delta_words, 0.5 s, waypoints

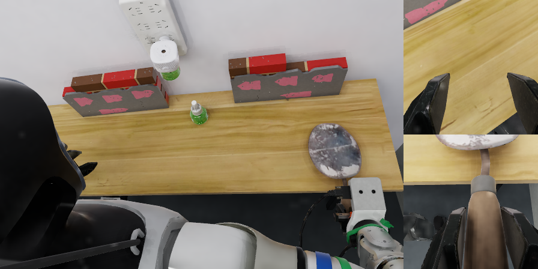R 172 670 149, 0 79 61, 100 2 -3, 31. L -412 623 281, 41 67 62, 83 0 -55, 55. Camera 717, -17 88 45, 98 20 0

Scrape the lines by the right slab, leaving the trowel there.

R right 6 down 1 away 83 tipright 1 close 31 L right 0 tipaway 0 open 1
